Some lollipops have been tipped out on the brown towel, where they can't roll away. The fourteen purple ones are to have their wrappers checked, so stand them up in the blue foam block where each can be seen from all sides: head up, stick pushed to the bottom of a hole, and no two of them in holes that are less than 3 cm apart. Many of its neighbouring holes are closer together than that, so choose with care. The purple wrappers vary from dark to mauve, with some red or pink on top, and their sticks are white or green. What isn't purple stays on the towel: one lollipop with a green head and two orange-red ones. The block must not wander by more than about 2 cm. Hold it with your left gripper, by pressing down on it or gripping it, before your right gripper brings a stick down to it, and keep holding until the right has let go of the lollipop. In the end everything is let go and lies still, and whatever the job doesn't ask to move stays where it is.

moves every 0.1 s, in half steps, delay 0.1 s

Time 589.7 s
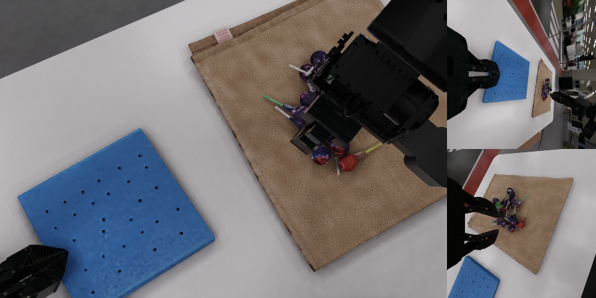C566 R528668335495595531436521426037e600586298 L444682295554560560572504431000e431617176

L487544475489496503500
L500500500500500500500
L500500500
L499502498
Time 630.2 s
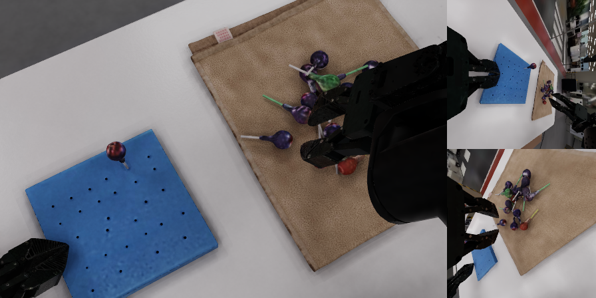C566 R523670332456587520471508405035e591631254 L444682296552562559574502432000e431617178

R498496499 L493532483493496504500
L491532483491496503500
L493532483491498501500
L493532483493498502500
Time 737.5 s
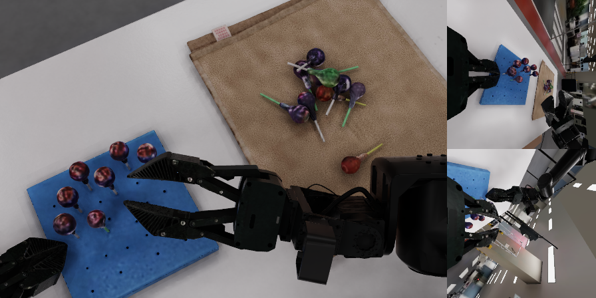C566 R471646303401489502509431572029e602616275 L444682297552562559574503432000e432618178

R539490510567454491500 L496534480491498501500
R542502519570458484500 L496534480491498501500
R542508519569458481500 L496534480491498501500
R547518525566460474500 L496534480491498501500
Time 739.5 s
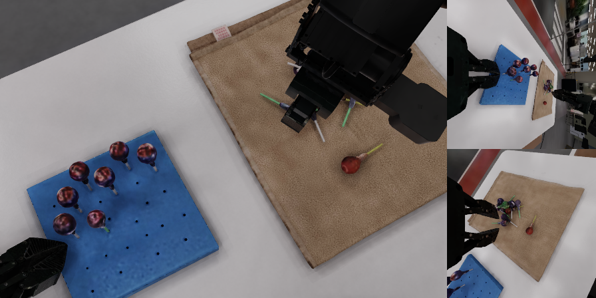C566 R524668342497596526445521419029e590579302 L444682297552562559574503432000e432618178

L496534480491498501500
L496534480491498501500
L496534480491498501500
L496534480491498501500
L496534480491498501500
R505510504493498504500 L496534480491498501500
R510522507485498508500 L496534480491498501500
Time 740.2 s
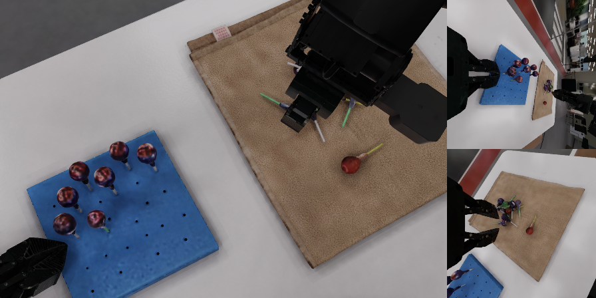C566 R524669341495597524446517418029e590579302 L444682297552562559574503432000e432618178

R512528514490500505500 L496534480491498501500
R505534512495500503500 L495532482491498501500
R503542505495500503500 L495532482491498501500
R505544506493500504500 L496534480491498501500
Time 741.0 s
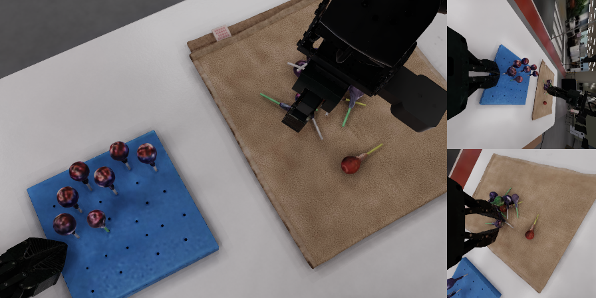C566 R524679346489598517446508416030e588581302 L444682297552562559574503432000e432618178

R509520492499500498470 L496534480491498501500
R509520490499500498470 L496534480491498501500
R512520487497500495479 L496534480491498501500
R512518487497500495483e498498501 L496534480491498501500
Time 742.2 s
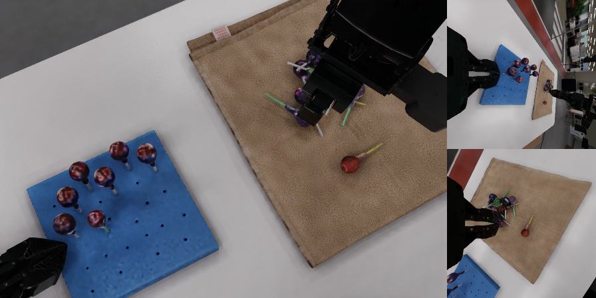C566 R528672342491598516446508416000e593577302 L444682297552562559574503432000e432618178

R505462497 L496534480491498501500
R504476499 L496534480491498501500
R502488499e508482502 L496534480491498501500
R499494502e504484501 L496534480491498501500
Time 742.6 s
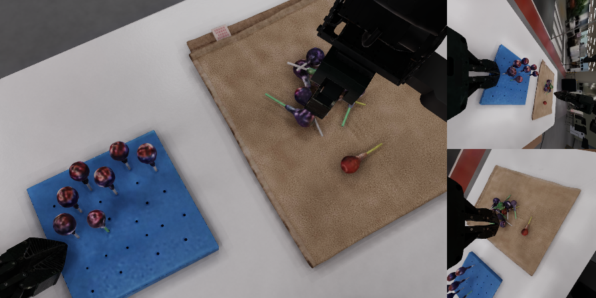C566 R529667342491598516446508416000e595575302 L444682297552562559574503432000e432618178

L496534480491498501500
L496532480491498501500
L495532482491498501500
L495532482491498501500
L496534480491498501500
L496534480491498501500
R498502501499500502533 L496534480491498501500
R495504503499500502533 L496534480491498501500
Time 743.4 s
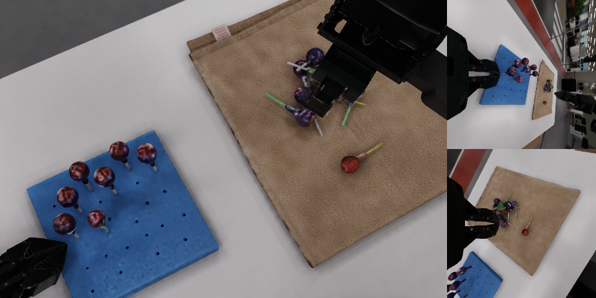C566 R528666342490598516446508416007e595573303 L444682297552562559574503432000e432618178

R494506505500500500527 L496534480491498501500
R493508502501500498511 L496534480491498501500
R495508503 L496534480491498501500
R495508503 L496534480491498501500
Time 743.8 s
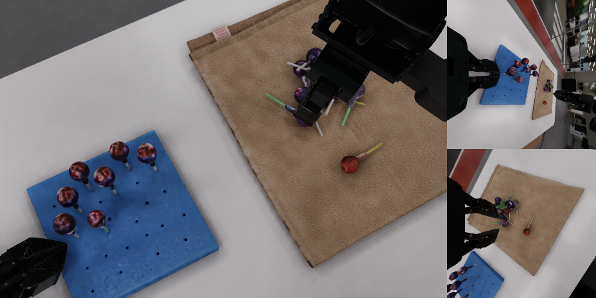C566 R527667342490598516446508416033e593573303 L444682297552562559574503432000e432618178

R499506504 L496534480491498501500
Re501490502 L496534480491498501500
Re504490501 L496534480491498501500
R504500501 L496534480491498501500
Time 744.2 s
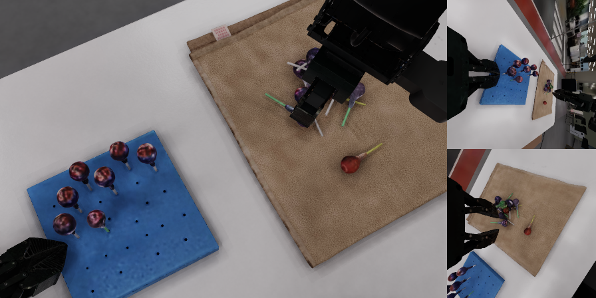C566 R526668343491598516446509416033e592573303 L444682297552562559574503432000e432618178

L496534480491498501500
L496534480491498501500
L496534480491498501500
L496534480491498501500
L496534480491498501500
L496532480491498501500
L495532482491498501500
R501526502504504487500 L495532482491498501500
R501550502506506473500 L496534480493498502500
R499556498503502476500 L496534480493498502500
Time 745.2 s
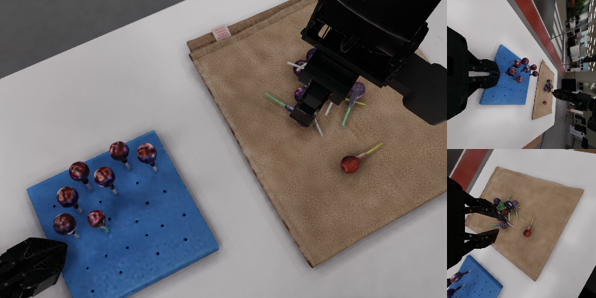C566 R526673343500598519445516418033e587574303 L444682297552562559574503432000e432618178

R503546503503502484500 L496534480491496501500
R508532507500502492500 L496534480491496501500
R503524505 L496534480491498503500
R503514505 L496532480491498503500
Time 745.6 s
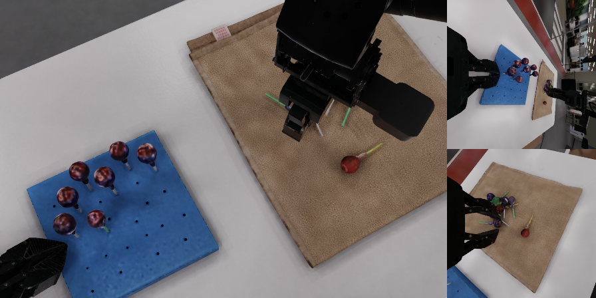C566 R527680344507598520446521418033e578578303 L444682297552562559574503433000e432618178

R500510500 L495532482491498501500
R500504500500500500467 L495532482491498501500
R498502499500500500467 L495532482491498501500
R498500499500500500476 L495532482493498502500
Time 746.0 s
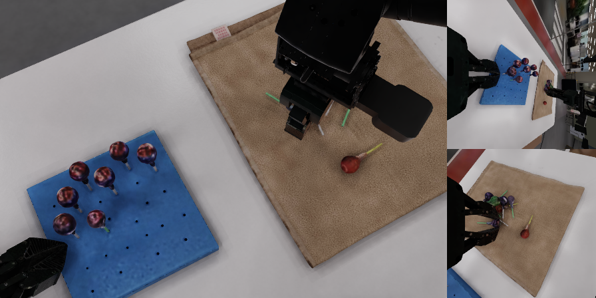C566 R527681344507598520446521418025e578578303 L444682297552562559574502433000e432618178

R498500499500500500476 L496532480493498502500
R498500499500500500476 L496534480491498501500
R498490499 L496534480491498501500
R498480499 L496532480491498501500
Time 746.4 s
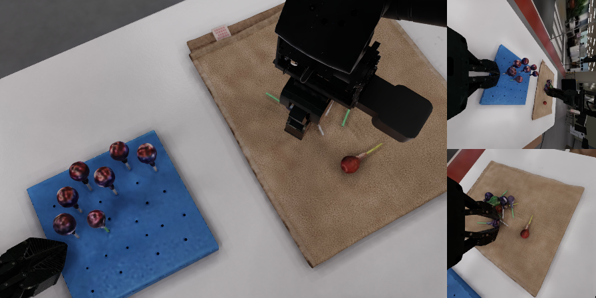C566 R527681344508598519446521418025e578577303 L444682297552562559574503433000e432618178

R496460501e506470506 L495532482491498501500
R496446501e510462507 L495532482491498501500
R500444506 L496534480491498501500
R501448502 L496534480491498501500
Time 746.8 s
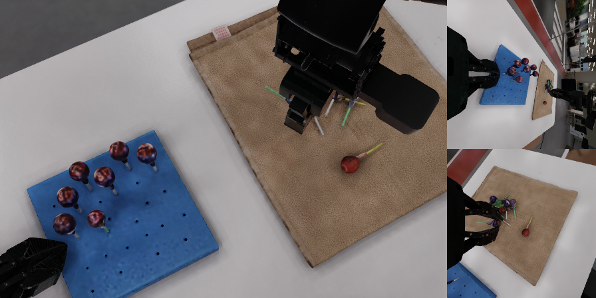C566 R527672343508598519446520418025e579573304 L444682297552562559574503432000e432618178

R498462499 L496534480491498501500
R498472501 L496534480491498501500
R499486502 L496534480491498501500
R499494504 L496534480491498501500
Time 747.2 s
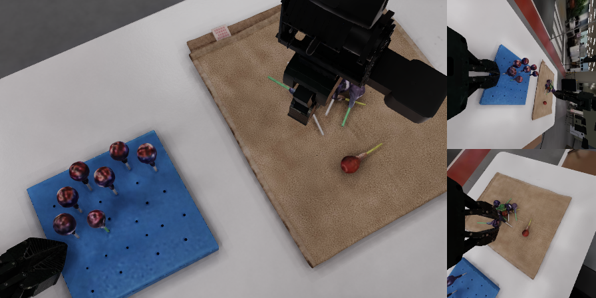C566 R527667343508598520446521418025e580570304 L444682297552562559574503432000e432618178

L496534480491498501500
Re499490502 L496534480491498501500
Re499490502 L496534480491498501500
L496534480491498501500
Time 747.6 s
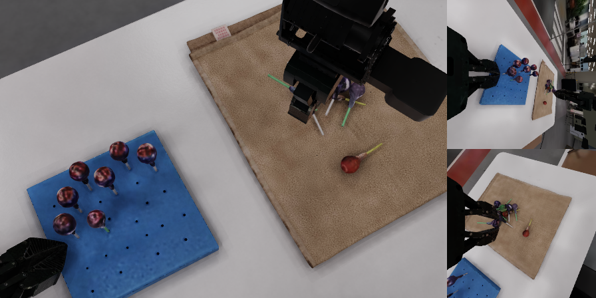C566 R527667343508598520446521419025e580569304 L444682297552562559574503432000e432618178

R496498499 L496534480491498501500
R496498499 L496534480491498501500
L496534480491498501500
L496534480491498501500
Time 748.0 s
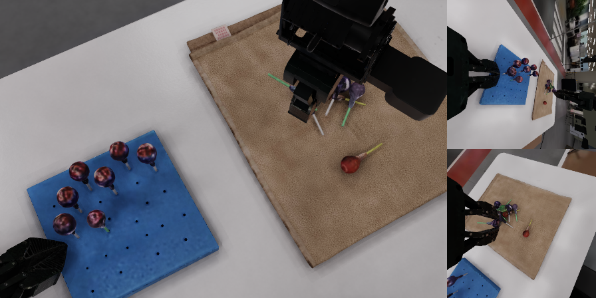C566 R527666343508598520446521418025e581568304 L444682297552562559574503432000e432618178

L496534480491498501500
R483480488493502508490 L496534480491498501500
R467462477487502515490 L496534480491498501500
R456450474469508534490 L496534480491498501500
R448450465448514553490 L496534480491498501500
R453450477446522554490 L495532482491498501500
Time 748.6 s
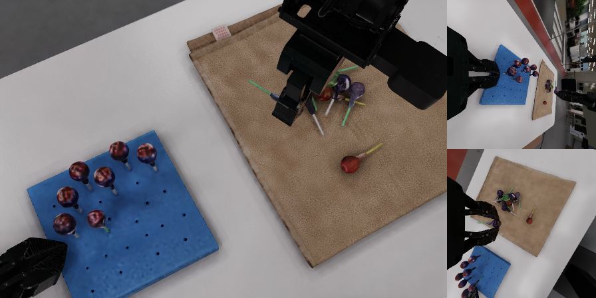C566 R517658335483598495442486420025e583567305 L444682297552562559574503432000e432618178

R452458473442524551490 L495532482491498501500
R452464471441528549490 L496534480491498501500
R454468471440532546490e488522498 L496534480491498501500
R452474471439534542490e480532496 L496534480491498501500
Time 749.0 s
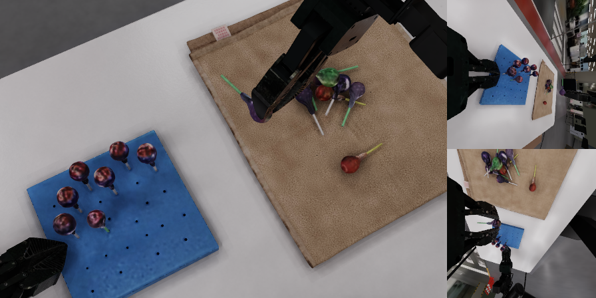C566 R504648327443573462446432451025e584571304 L444682297552562559574503432000e432618178

R461484476439536534490 L496534480491498501500
R457484470438540533490 L496534480491498501500
R455486469436542531490 L496534480491498501500
R457492468435544526490 L496534480491498501500
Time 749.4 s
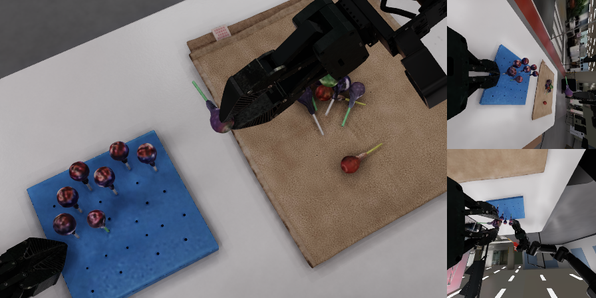C566 R494641321416534457462408502025e585582301 L444682297552562559574503432000e432618178

R456498468435546522490 L496534480491498501500
R454498461430550518490 L496534480491498501500
R449502449424550514490e610544454 L496534480491498501500
R450510432422548508490 L496534480491498501500
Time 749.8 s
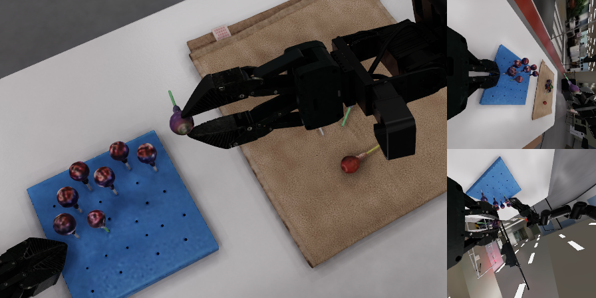C566 R482637318402504483487417555025e598594294 L444682297552562559574503432000e432618178

R448510430430544504490 L496534480491498501500
R444504437434544498490 L496534480491498501500
R440508438433542492490 L496534480491498501500
R435512434433540488490 L496534480491498501500
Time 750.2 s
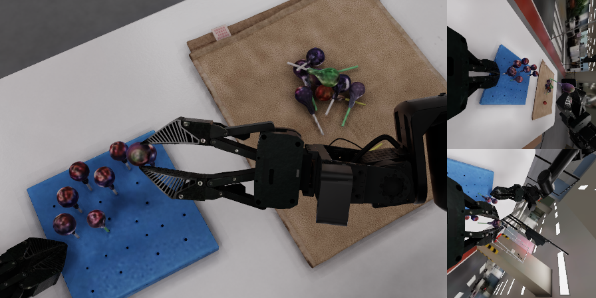C566 R470641309402507518514455588025e607600289 L444682297552562559574503432000e432618178

R428516434434540484490e457542489 L495532482491498501500
R419532431441532482490e423556485 L495532482491498501500
R411550435443528480490 L496534480491498501500
R431564458470514489490 L496534480491498501500
